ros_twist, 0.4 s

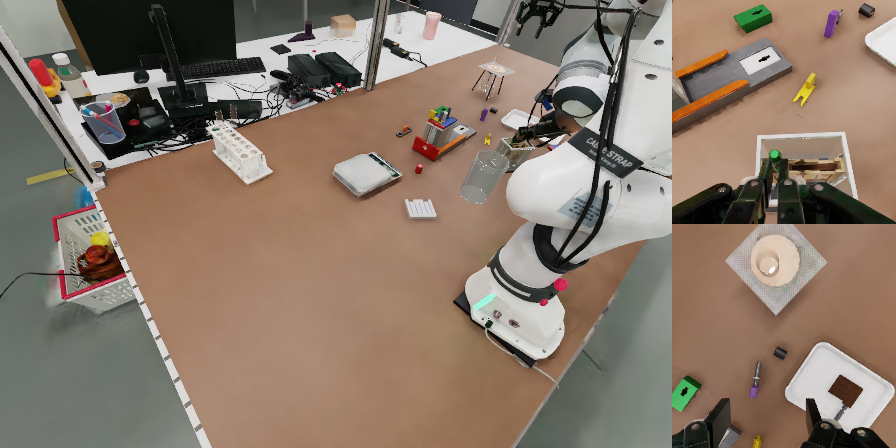R 534 -347 311, 0 0 -100, -76 -64 0, 66. L 272 19 126, 56 -28 -78, -47 -88 -2, 10. Camera 4 1103 672, 47 -47 -75, -64 -76 8

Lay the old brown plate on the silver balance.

right_twist: {linear: {x: 0.000, y: 0.000, z: 0.000}, angular: {x: 0.00, y: 0.00, z: 0.00}}
right_gripper: {position: 0.067}
left_twist: {linear: {x: 0.001, y: 0.000, z: 0.006}, angular: {x: 0.00, y: -0.01, z: 0.01}}
left_gripper: {position: 0.000}
